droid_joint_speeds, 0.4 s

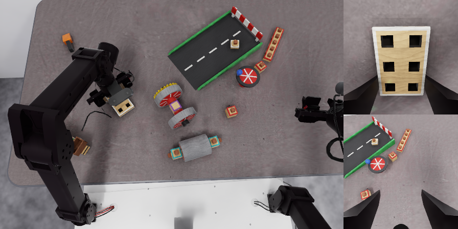R joints -8 52 65 -59 -1 0, 248 -334 260, 69 -8 -72, -13 -99 -2, 61. L joints -12 120 90 -60 0 133, 387 221 21, -1 0 -100, -56 83 0, 63. Camera 76 32 765, 30 -1 -95, -5 -100 0

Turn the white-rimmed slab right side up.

[0.19, 0.11, -0.32, 0.73, -0.45, 0.58, 0.13, -0.11, -0.35, 0.13, 0.02, 0.19, -0.22, 0.76]
